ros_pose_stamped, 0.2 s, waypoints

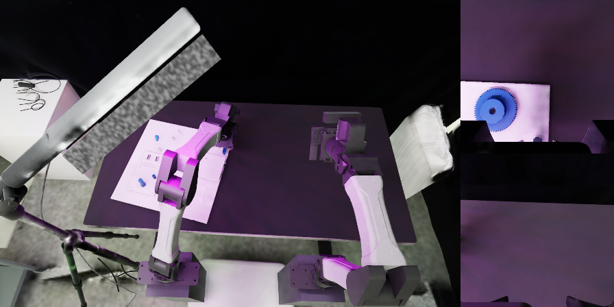R 343 -243 239, 75 2 -66, 2 -100 0, 73. L 469 81 44, 45 -9 -89, -19 -98 0, 36. Camera -105 27 998, 50 3 -87, 3 -100 -2
right_pose: {position: {x: 0.3434, y: -0.2435, z: 0.2391}, orientation: {x: -0.910, y: -0.009, z: -0.414, w: 0.005}}
right_gripper: {position: 0.0733}
left_pose: {position: {x: 0.4691, y: 0.0809, z: 0.0443}, orientation: {x: 0.968, y: -0.092, z: 0.233, w: 0.022}}
left_gripper: {position: 0.0361}

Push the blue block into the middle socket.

right_pose: {position: {x: 0.3433, y: -0.2435, z: 0.2385}, orientation: {x: -0.911, y: -0.009, z: -0.413, w: 0.005}}
left_pose: {position: {x: 0.4611, y: 0.0851, z: 0.0318}, orientation: {x: 0.972, y: -0.100, z: 0.214, w: 0.020}}
left_gripper: {position: 0.0365}
